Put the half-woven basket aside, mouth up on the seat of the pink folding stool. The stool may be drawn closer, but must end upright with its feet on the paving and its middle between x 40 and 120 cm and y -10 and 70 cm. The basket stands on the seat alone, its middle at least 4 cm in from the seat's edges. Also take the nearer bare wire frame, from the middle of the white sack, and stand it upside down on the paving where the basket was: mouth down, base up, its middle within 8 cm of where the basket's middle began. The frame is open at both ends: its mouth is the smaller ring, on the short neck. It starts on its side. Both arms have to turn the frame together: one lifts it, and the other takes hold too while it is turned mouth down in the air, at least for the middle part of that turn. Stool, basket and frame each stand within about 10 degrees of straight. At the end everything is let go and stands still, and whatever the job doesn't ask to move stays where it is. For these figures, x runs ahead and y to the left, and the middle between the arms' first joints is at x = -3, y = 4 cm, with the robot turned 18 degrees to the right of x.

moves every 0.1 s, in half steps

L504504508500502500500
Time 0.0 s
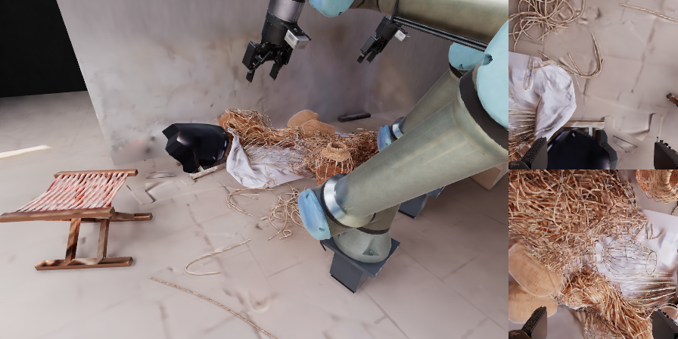C531 R621532533468588535425499434088 L505533432471589534423500436088

L511516531501510498500
L525536568501524498500
L542558602502536497500
L565576625504548498500
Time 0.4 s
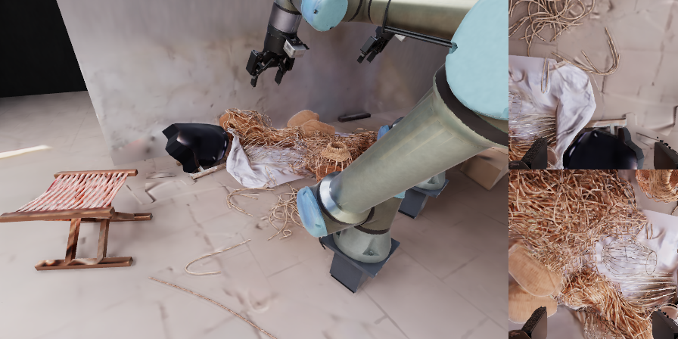C531 R621532533468588535425499434088 L510540445478589540414501449088

L586592639505556497500
L611604644507564498500
L633614638507568498500
L653618623508572499500
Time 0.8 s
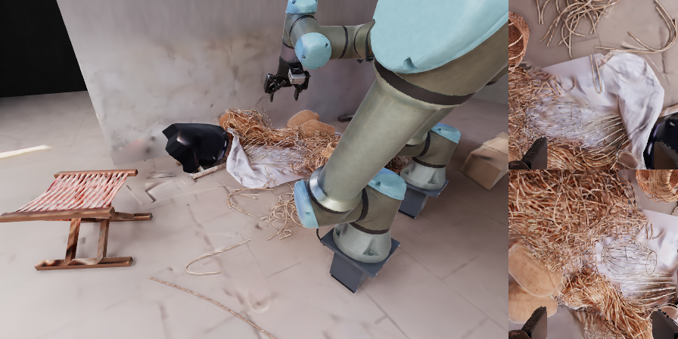C531 R621532533468588535425499434088 L531559470497587549401504487088

L669622603511576499500
L679620577512576497500
L681614548512574497500
L676604522512572497500
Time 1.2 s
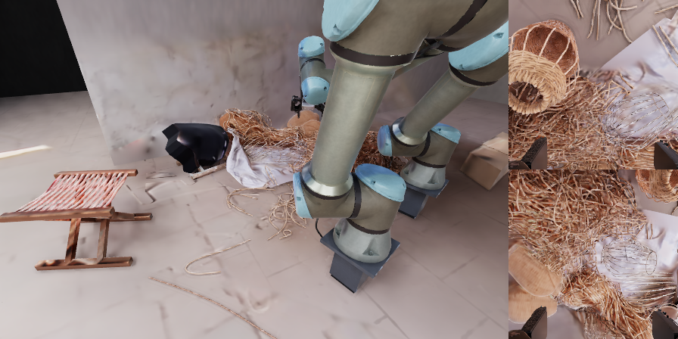C531 R621532533468588535425499434088 L563580483522583551406505534088

L665592500514568498500
L649580482514562498500
L626566472512552497500
L602552468511544496500
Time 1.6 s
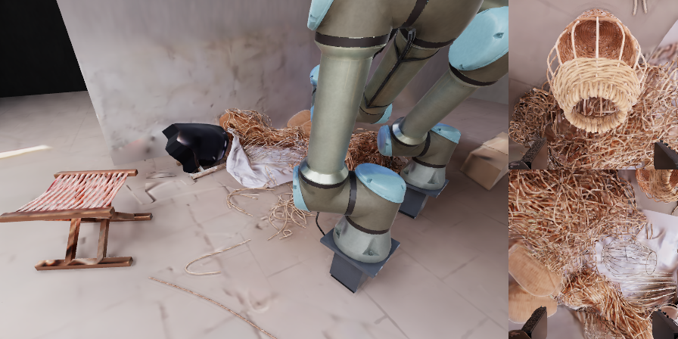C531 R621532533468588535425499434088 L586593481540579546423502564088

L575538473508532496500
L546522480506520499500
L520510490503508500500
L505502497
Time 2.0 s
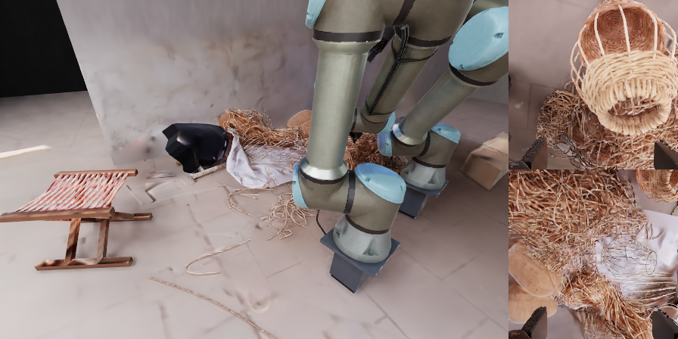C531 R621532533468588535425499434088 L597598477548577543433500575088

hold
hold
hold
L502510504500500500460
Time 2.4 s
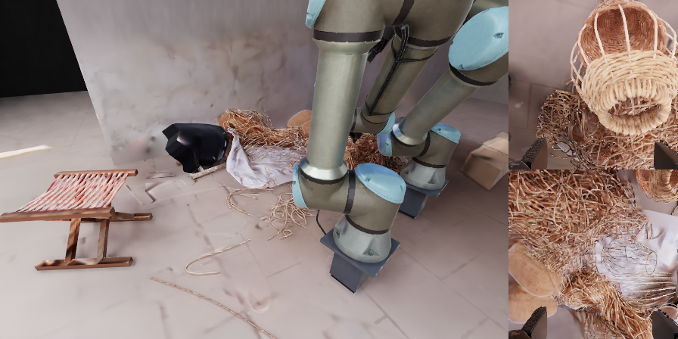C531 R621532533468588535425499434088 L597598477548576543433500575087

L504520508500500500460
L506528512500500500460
L506528512500500500471
L506528512499500502487
